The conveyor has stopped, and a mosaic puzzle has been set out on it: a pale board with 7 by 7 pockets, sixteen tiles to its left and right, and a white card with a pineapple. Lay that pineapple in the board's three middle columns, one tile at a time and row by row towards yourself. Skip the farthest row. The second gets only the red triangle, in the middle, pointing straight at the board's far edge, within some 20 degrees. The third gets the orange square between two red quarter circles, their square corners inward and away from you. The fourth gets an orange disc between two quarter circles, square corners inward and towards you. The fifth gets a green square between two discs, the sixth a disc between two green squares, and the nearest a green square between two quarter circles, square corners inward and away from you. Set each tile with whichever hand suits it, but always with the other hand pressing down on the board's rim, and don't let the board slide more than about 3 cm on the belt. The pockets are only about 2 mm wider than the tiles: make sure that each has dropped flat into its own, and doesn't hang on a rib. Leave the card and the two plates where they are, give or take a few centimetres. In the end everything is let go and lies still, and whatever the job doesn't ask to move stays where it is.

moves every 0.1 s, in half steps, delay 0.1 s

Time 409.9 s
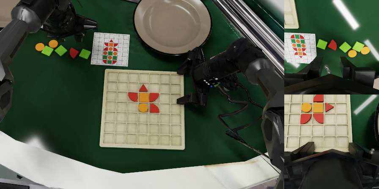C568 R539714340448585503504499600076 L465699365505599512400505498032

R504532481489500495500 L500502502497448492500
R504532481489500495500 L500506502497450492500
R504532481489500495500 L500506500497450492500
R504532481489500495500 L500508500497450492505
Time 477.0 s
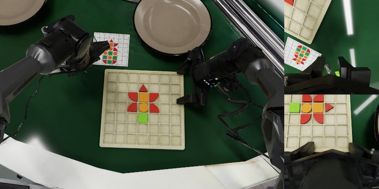C568 R539714340448585503504499600076 L472702348498598520413508452025

R504532481489502495500 L433510541487474496500
R504532481489502495500 L433510541487474496500
R504532481489500495500 L437510539487474494500
R504532481489500495500 L435510539489474493509
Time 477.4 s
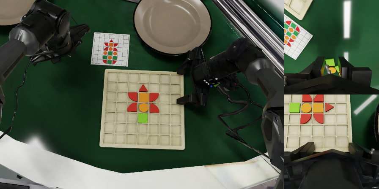C568 R539714340448585503504499600076 L461702356497599516421508439026

R504532481489500495500 L437510539489476493509
R504532481489502495500 L440508536491478493500
R504532481489502495500 L460508521491484495500
R504532481489500495500 L468506514493488495505
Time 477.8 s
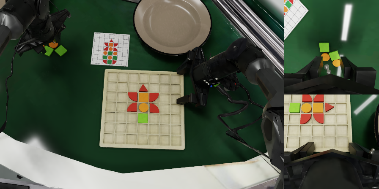C568 R539714340448585503504499600076 L450703364498599513430508429034

R504532481489500495500 L472506514493490493505
R504532481489500495500 L476504513493490493500
R504532481489500495500 L477504511493490495500
R504532481489502495500 L481504507495490495500
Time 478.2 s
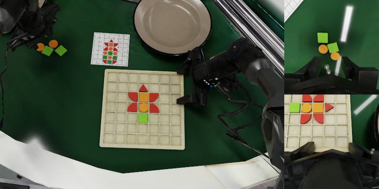C568 R539714340448585503504499600076 L445704368499599512434509426039

R504532481489502495500 L486504504495492495500
R504532481489500495500 L488502504495494495500
R504532481489500495500 L489502506495494495500
R504532481489502495500 L489502506495494495500
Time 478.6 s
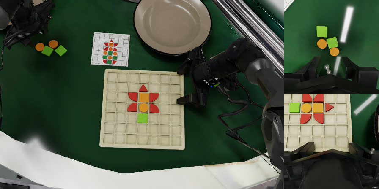C568 R539714340448585503504499600076 L442704370500599512436509424039

R504532481489502495500 L490502503495494495500
R504532481489500495500 L496500499495496495500
R504532481489500495500 L501500496496496497500
R504532481489502495500 L503500494496498497500
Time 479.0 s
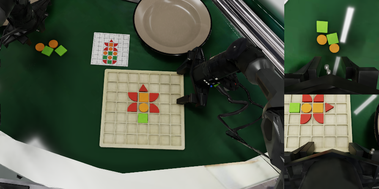C568 R539714340448585503504499600076 L440705371500599512438510422039

R504532481489500495500 L503500494496498497500
R504532481489500495500 L503500494496498497500
R504532481489502495500 L503500494496498497500
R504532481489500495500 L503500494496498497500
R504532481489500495500 L503500494496498497500
R504532481489502495500 L505500493496498497500
R504532481489502495500 L505500493496498497500
R504532481489500495500 L503500494
R504532481489500495500 L503500496
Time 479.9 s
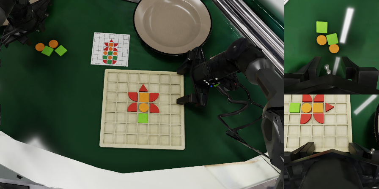C568 R539714340448585503504499600076 L440705371501599512438509422039

R504532481489502495500 L503500496
R504532481489500495500 L503500496
R504532481489500495500 L503500496
R504532481489500495500 L503500496
R504532481489500495500 L502500498
R504532481489502495500 L500498498
R504532481489502495500
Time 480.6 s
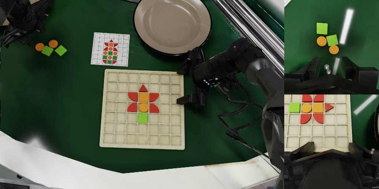C568 R539714340448585503504499600076 L441705370501599511438509422039

R504532481489500495500
R504532481489500495500 L500518498494498501500
R504532481489500495500 L500538498490500501500
R504532481489500495500 L499552496486500502500
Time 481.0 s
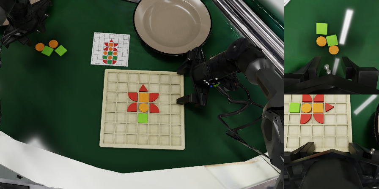C568 R539714340448585503504499600076 L440706370501600509438508422039

R504532481489500495500 L501554494486500502500
R504532481489502495500 L501538496490500501500
R504532481489502495500 L499526496494500501500
R504532481489500495500 L500520498
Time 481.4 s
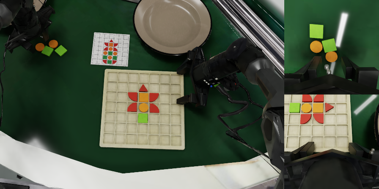C568 R539714340448585503504499600076 L440714370501600502438502421039

R504532481489500495500 L500520498496500501500
R504532481489502495500 L499522496494500501500
R504532481489502495500 L499516496
R504532481489500495500 L499512496
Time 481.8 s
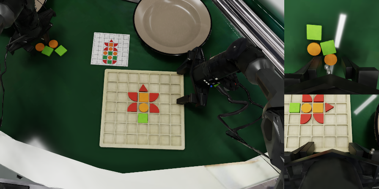C568 R539714340448585503504499600076 L440717369500600500438500421039

R504532481489500495500 L499516492
R504532481489502495500 L499518490494500501472
R504532481489502495500 L498520488494500501472
R504532481489500495500 L498520484494500501486
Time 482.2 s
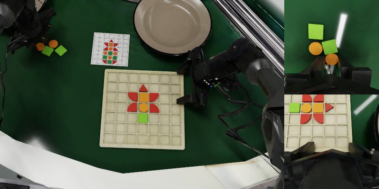C568 R539714340448585503504499600076 L441717370501600501438501421024

R504532481489500495500 L498520484492500501489
R504532481489500495500 L498526482490500501489
R504532481489500495500 L497530480490500501489
R504532481489502495500 L497530480490500501490
R504532481489502495500 L497528480490500501490
R504532481489500495500 L497528480490500501490
R504532481489500495500 L497528480490500501490
R504532481489502495500 L497528480490500501490
R504532481489500495500 L497528480490500501490
R504532481489500495500 L498526482490500501490
R504532481489502495500 L498526482492500501490
R504532481489502495500 L498526482492500501490
R504532481489500495500 L498526482492500501490
R504532481489500495500 L498526482490500501490
R504532481489502495500 L498526482490500501490
R504532481489502495500 L498524482492500501490
R504532481489500495500 L498524482490500501490
R504532481489500495500 L498526482490500501490
R504532481489500495500 L498526482490500501490
R504532481489500495500 L499498492498500500490
R504532481489502495500 L500470500506500499490
R504532481489502495500 L500462498508500499490
R504532481489500495500 L500454498510500499490
R504532481489500495500 L512454500510516501490
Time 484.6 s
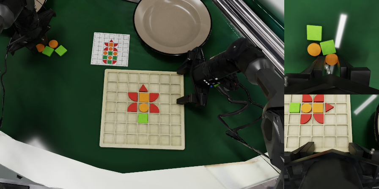C568 R539714340448585503504499600076 L441716369501600501438501421023

R504532481489502495500 L527456503510530501490
R504532481489502495500 L534462499510542501490
R504532481489500495500 L542464496508548501490
R504532481489500495500 L544464496508550501490
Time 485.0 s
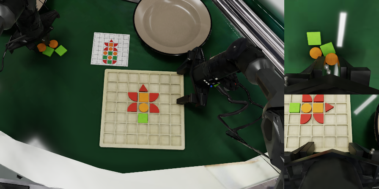C568 R539714340448585503504499600076 L443714368501600502427502431023

R504532481489502495500 L544464498508550501490
R504532481489502495500 L544466496508548501490
R504532481489500495500 L544466494506548501490
R504532481489500495500 L544466494506548501490
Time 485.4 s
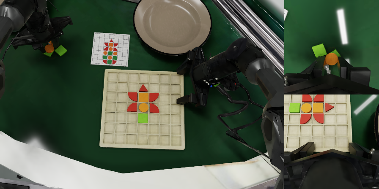C568 R539714340448585503504499600076 L449713366501600502411502454023

R504532481489502495500 L544468494506548501490
R504532481489502495500 L544468496508548501490
R504532481489500495500 L544466496508548501490
R504532481489500495500 L544468496508550501490
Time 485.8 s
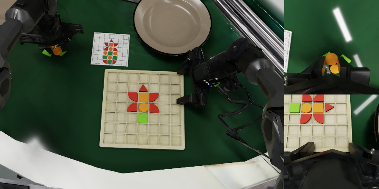C568 R539714340448585503504499600076 L455712364501600502402501478023

R504532481489502495500 L544470496508550501490
R504532481489502495500 L544470496508550501490
R504532481489500495500 L544470496508548499490
R504532481489500495500 L540472497506544499490
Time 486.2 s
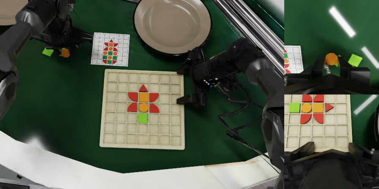C568 R539714340448585503504499600076 L461712363501600501400501506023

R504532481489502495500 L536472499506540499490
R504532481489502495500 L534472501508534499490
R504532481489500495500 L527472505508522499490
R504532481489500495500 L525474505508518497490
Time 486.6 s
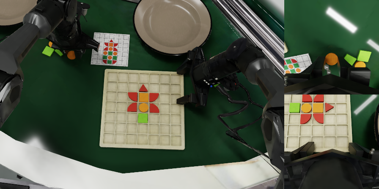C568 R539714340448585503504499600076 L465712361501600501404501527023

R504532481489500495500 L523474505508518497490
R504532481489500495500 L525474505508522499490
R504532481489502495500 L529474504508524499490
R504532481489502495500 L525474507508518497490
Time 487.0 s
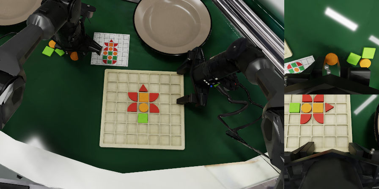C568 R539714340448585503504499600076 L468712360501600501407500536023

R504532481489500495500 L517476508508512497490
R504532481489500495500 L511476509506506497490
R504532481489502495500 L511476509506502497490
R504532481489502495500 L511476509506502497490
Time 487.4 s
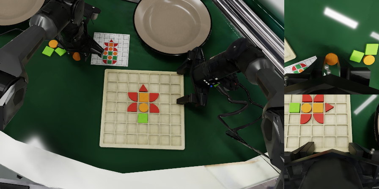C568 R539714340448585503504499600076 L469711360501600501409500542023

R504532481489500495500 L511478509506502497490
R504532481489500495500 L509478509506502497490
R504532481489500495500 L511478507508502497490
R504532481489502495500 L511478507508500497490
R504532481489500495500 L511478509508500497490
R504532481489500495500 L509478507506500497490
R504532481489502495500 L509478507506500497490
R504532481489500495500 L509478509508500497490
R504532481489500495500 L509478509508500497490
R504532481489502495500 L530474486514504496490
R504532481489502495500 L550470465522508495490
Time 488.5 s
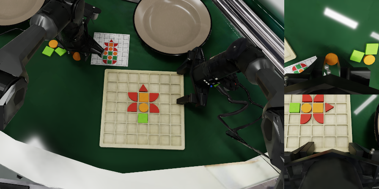C568 R539714340448585503504499600076 L469711359501600500410500543023

R504532481489500495500 L559468460526510495490
R504532481489500495500 L563464461531512490490
R504532481489502495500 L563464459533514488490
R504532481489500495500 L558466464531512488490
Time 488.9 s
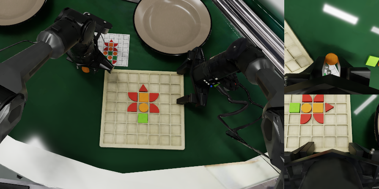C568 R539714340448585503504499600076 L477710349502600508412498548023

R504532481489500495500 L562468464530514486490
R504532481489500495500 L565470461532516484490
R504532481489502495500 L562472466530514484490
R504532481489502495500 L566474465530516480490
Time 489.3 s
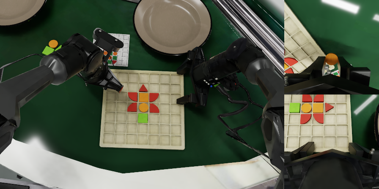C568 R539714340448585503504499600076 L484709340508598518416497555023

R504532481489500495500 L572476462529518478490
R504532481489500495500 L568476467527516478490
R504532481489500495500 L572478464525518475490
R504532481489502495500 L576478462525520473490
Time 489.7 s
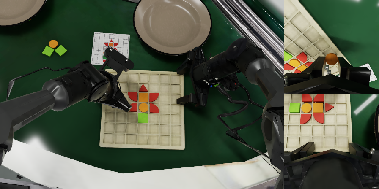C568 R539714340448585503504499600076 L492709330516595526421496561023

R504532481489502495500 L572478466523518473490
R504532481489500495500 L568478469521516473490
R504532481489500495500 L565478475519516473490
R504532481489500495500 L562478480515514474490
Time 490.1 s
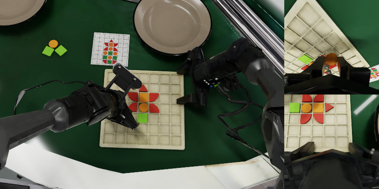C568 R539714340448585503504499600076 L499710322526592531426499568023

R504532481489500495500 L558476484515512476490
R504532481489500495500 L553474489513510478490
R504532481489502495500 L548474494511508478490
R504532481489502495500 L539478503510508485490
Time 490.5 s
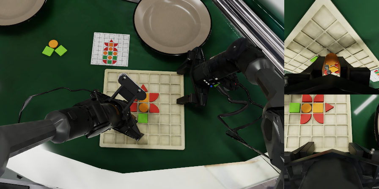C568 R539714340448585503504499600076 L503711318533589532430501571023

R504532481489500495500 L535484507507506489490
R504532481489500495500 L532488510505504493490
R504532481489502495500 L532494510503504496490
R504532481489502495500 L532496510504504497490
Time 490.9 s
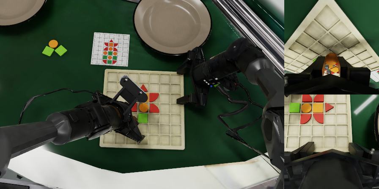C568 R539714340448585503504499600076 L504712317533589531430501572023

R504532481489500495500 L530492510503504496490
R504532481489500495500 L530488510505504493490
R504532481489500495500 L528484510507504491490
R504532481489502495500 L528482510507502491490
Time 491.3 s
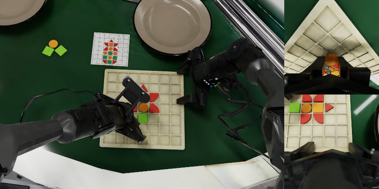C568 R539714340448585503504499600076 L505714317531590530430500572023

R504532481489502495500 L528482510507504491490
R504532481489500495500 L530482510507504491490
R504532481489500495500 L528482510507504491490
R504532481489500495500 L528482510507504491490
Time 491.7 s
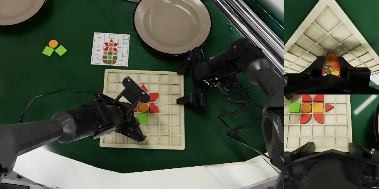C568 R539714340448585503504499600076 L505714317530590530430500572023

R504532481489502495500 L528482510507504491490
R504532481489500495500 L528482510507504491490
R504532481489500495500 L528482510507504491490
R504532481489500495500 L523484509505504491490
R504532481489500495500 L519488508505502491490
R504532481489502495500 L513492504503502494490
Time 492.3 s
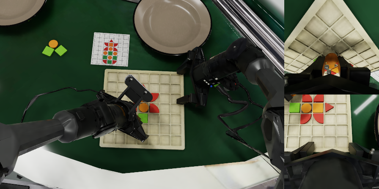C568 R539714340448585503504499600076 L507713318532589531431500572023

R504532481489500495500 L508494503
R504532481489500495500 L508494503
R504532481489500495500 L508494503
R504532481489502495500 L506496503
R504532481489502495500 L506496503
R504532481489500495500 L508494503
R504532481489500495500 L506494503
R504532481489500495500 L506496503
R504532481489502495500 L506496503
R504532481489502495500 L506494503
R504532481489500495500 L506494503
R504532481489500495500 L508502503500500498490
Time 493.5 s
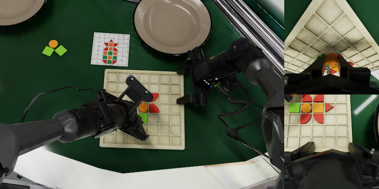C568 R539714340448585503504499600076 L507712318533589531432500573023

R504532481489502495500 L508508503500500500490
R504532481489502495500 L506514501498500502490
R504532481489500495500 L504518499498500502490
R504532481489500495500 L502516500498500502490
